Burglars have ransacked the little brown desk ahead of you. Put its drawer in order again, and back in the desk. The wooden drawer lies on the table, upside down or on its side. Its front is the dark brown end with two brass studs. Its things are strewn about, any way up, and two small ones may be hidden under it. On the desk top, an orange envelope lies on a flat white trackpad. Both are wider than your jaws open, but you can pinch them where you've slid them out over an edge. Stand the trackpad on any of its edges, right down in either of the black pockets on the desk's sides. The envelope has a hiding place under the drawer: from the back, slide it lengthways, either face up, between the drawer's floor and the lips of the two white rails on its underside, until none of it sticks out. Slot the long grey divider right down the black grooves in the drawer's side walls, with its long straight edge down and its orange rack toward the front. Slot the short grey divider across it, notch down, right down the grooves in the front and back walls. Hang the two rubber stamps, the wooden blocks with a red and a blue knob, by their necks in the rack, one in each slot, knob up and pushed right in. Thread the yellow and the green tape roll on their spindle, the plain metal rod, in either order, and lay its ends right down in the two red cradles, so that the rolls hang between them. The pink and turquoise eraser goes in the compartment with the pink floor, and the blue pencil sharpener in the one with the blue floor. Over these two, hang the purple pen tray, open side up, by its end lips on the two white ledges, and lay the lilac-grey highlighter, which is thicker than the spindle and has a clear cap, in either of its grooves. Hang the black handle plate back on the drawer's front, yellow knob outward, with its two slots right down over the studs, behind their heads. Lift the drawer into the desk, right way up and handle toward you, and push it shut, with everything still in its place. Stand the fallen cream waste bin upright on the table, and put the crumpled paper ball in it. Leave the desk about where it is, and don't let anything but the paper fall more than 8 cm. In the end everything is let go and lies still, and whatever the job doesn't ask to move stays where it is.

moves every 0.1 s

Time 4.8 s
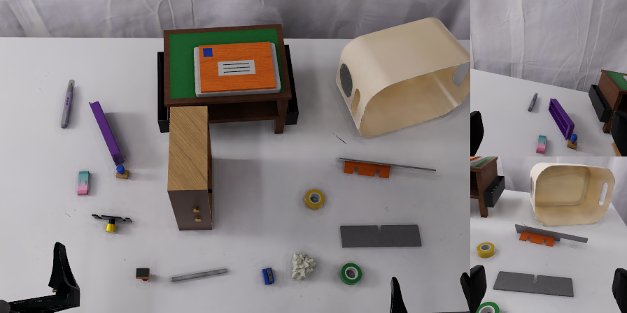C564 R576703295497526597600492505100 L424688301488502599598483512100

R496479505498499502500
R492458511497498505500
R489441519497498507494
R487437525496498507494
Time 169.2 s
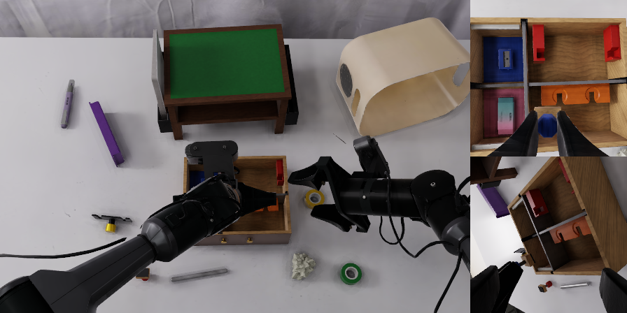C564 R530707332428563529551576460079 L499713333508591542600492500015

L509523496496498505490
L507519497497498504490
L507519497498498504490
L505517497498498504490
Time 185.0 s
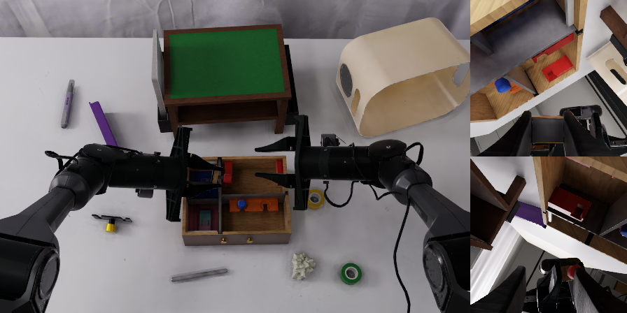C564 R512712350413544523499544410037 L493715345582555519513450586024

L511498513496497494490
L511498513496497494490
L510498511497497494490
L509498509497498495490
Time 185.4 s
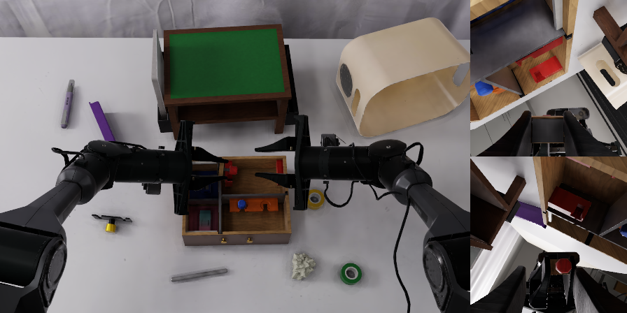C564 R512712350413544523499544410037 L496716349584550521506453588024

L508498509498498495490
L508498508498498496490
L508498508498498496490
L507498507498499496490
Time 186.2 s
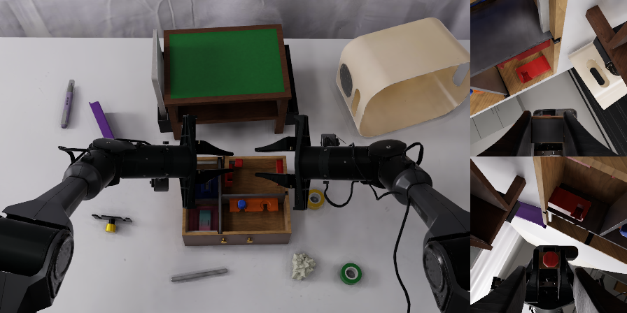C564 R512712350413544523499544410037 L498716352586546522501456590024

L503499500
L502499500
hold
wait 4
R493503502
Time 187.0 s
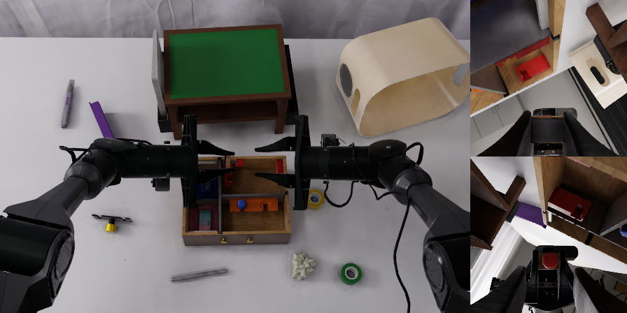C564 R512712350413544523499544410037 L499716352586546522501455589024

R488505503
R486507503
R491507503
R493507504
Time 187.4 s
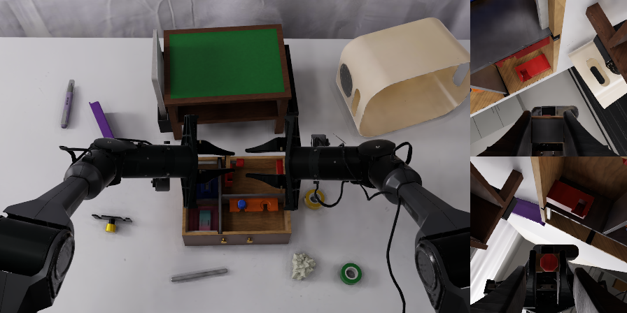C564 R507713350413544521500543410037 L499716352586546522501455589024

R494507504501501500500
R494507505
R493507505
R492507504
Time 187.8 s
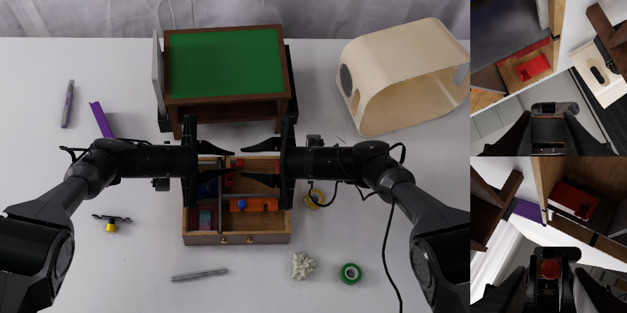C564 R505714351412543522499544410037 L499716352586546522501455589024

R493507504
R497506503
R500505503
R501504503
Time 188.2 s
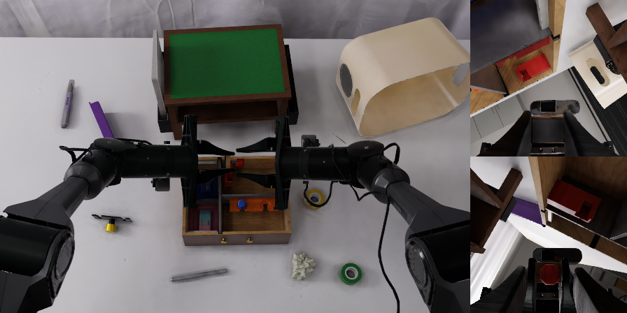C564 R503714351412543522499544410037 L499716352586546522501455589024

R501504502
R501504502
R501503502
R501502501
hold
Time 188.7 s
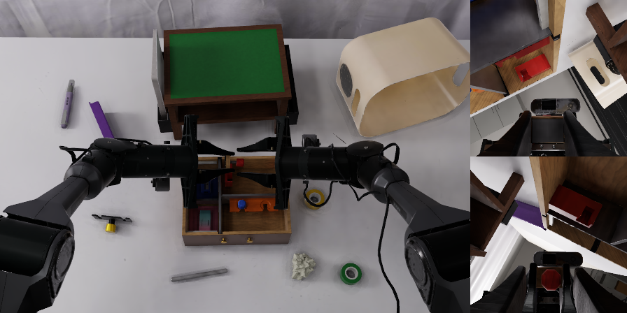C564 R504715352413543523499544410037 L499716352586546522501455589024

R500501500500500500463
R500500500500500500463
R500500500500500500479
R500500500500500500487
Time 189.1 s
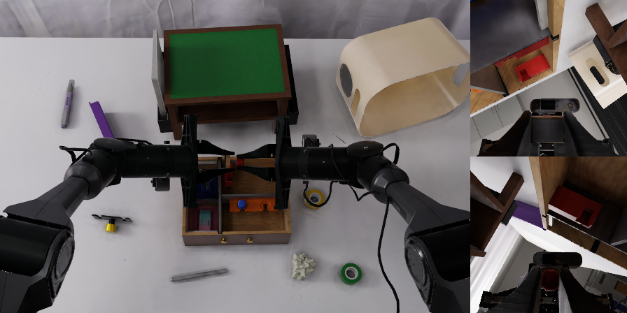C564 R504715352413543523499544410014 L499715352586545522501455589024

R500500500500500500487
R500500500500501500487
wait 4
L500500500499500500517
L500500500500500500517
L500500500500500500514
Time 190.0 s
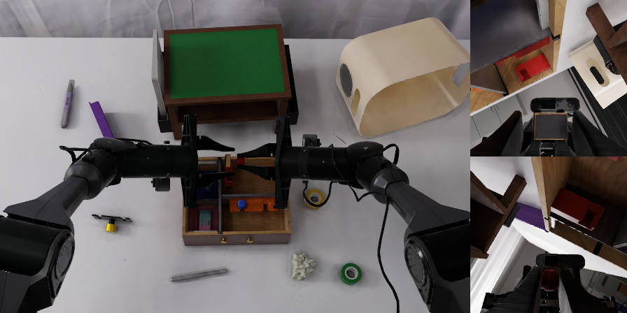C564 R504716353413544524497545410014 L499715352586545522500456590039

R499499498
R499499497
R499499497
R500499498
R500499498 L492496499
R499499499 L483491497
L473487493501499502500
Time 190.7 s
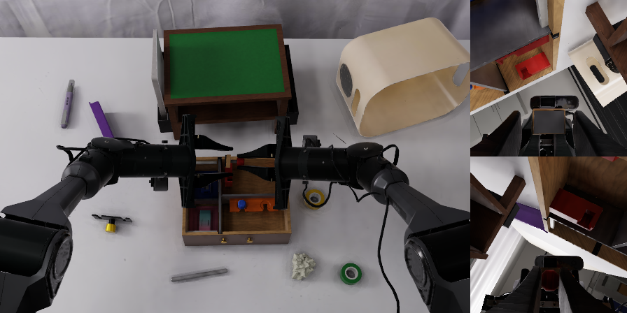C564 R504716352413544524497544410014 L497714352587545522501456590040

L464485491502498504500
R501494495504495494490 L461491489504495510500
R503489492508492487490 L461498488506492515500
R505489490511490482490 L460502489508490519500
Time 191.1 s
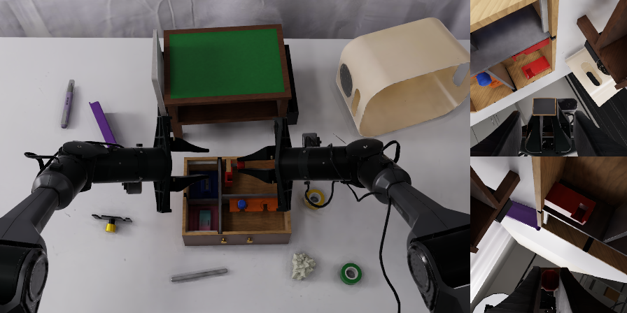C564 R504714349415549520507548413014 L486710348581552528501451587040

R506493492513490480490 L459505491509488521500
R506497494513490480490 L457505492509487522500
R507500495513490480490 L456504493509487522500
R507501496513491480490 L456504492510487521500
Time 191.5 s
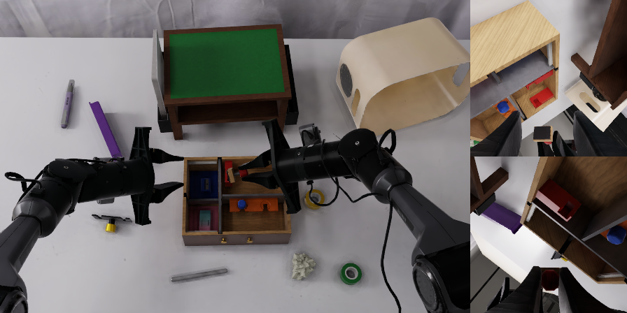C564 R505713345423562516527555421014 L476711345566563541502444583040

R507501496514491480490 L456503492510487521500
R507501497514491480490 L456503492510487522500
R507501498514491480490 L456502493510487522500
R507502499515491481490 L456501492510487522500
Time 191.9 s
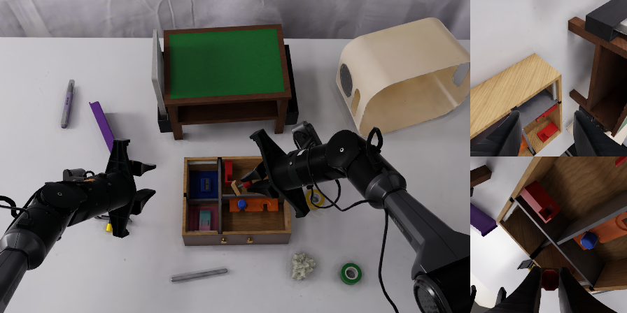C564 R507714341436575515550555433014 L463712342545571554505437578040

R507502499515491481490 L456501492511488521500
R507502500516490481490 L456499492511488521500
R508502499515490481490 L456498492511488521500
R508503499515491481490 L470497496509492515500
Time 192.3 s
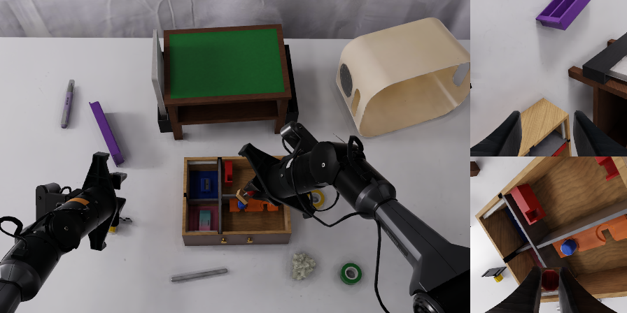C564 R509715337452586519571550451014 L449713338518573565511432573040

R508504498515491481490 L484496500507496508500
R507506498515491481490 L494495502505499504500
R507506498515490481490 L497495502504499501500
R507506498515490481490 L498495502503500501500
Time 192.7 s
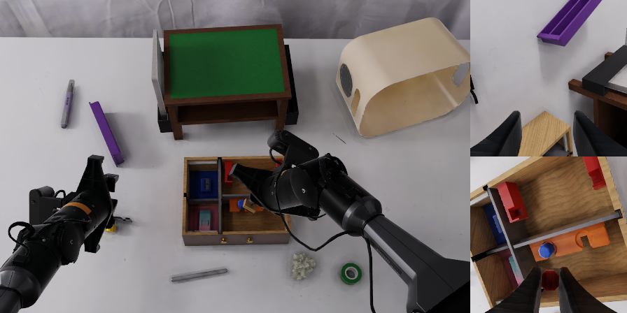C564 R511717334467591525585540466014 L447713338514573567512431572040

R507506499516490482490 L498495502503500501500
R506506499516490482490 L498496502503500501500
R505507499516489482490 L498498501
R504508499515489483490
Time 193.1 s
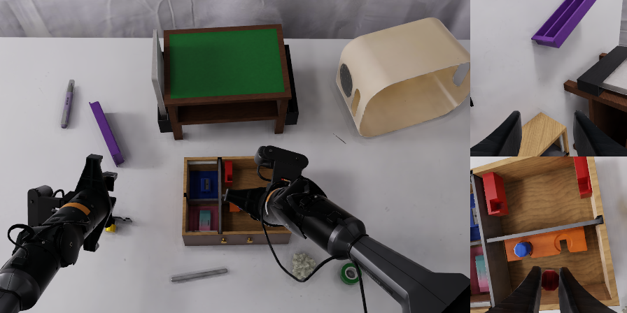C564 R514721331486592537597521485014 L446712338513571569512429570040

R503508499514489484490
R501505501511492489490
R500504502509494493490
R498505503507495495490
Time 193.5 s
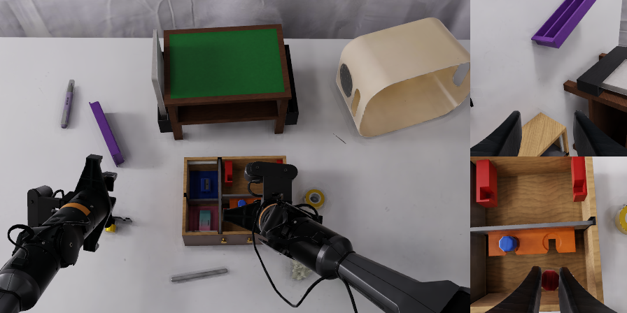C564 R516723330496589545600507495014 L446712338513571569512429570040

R499507502507496495490
R498507502506496495490
R498509501506495495490
R498510502505495496490
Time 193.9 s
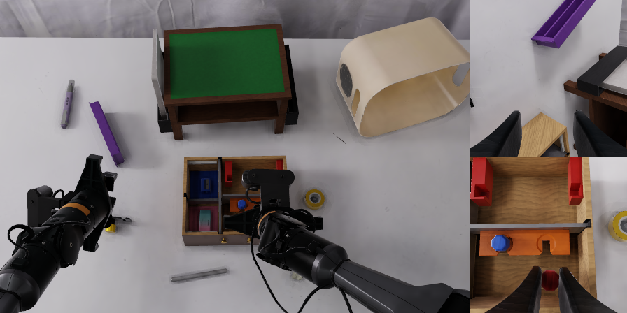C564 R517725329499587550600502499014 L446712338513571569513429570040

R497508502504497497490
R496506502502498499490
R496504502
R497504502
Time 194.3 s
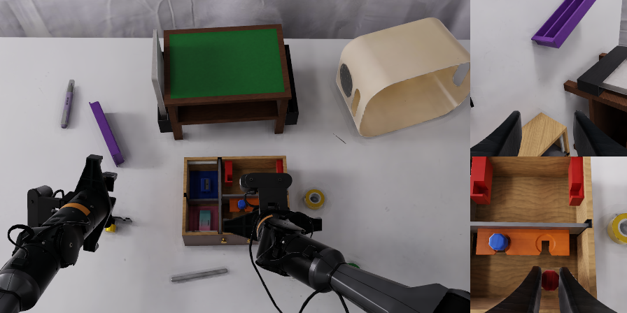C564 R517726329500586552600499501014 L446712338513571569513429570040

R497504502
R497504502
R497503502
R498502501
hold
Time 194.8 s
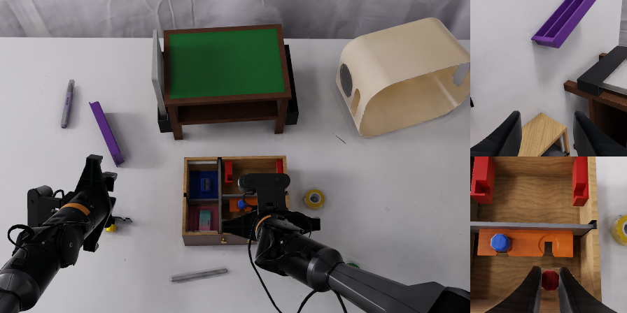C564 R516727330500585552600499502014 L446712338513571569513429570040

hold
hold
hold
R501504501
R501508502
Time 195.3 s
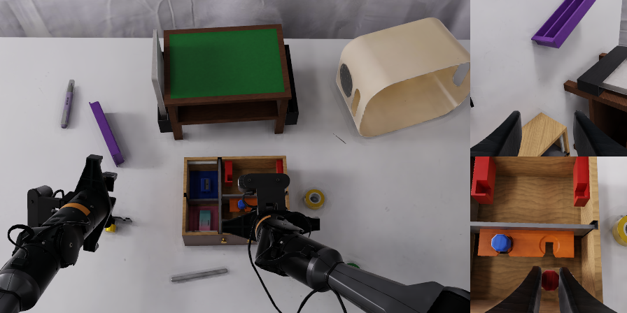C564 R516727330500585552600499502014 L446712338513571569513429570040

R501511501
R500511501499500501490
R500508504
R500505507
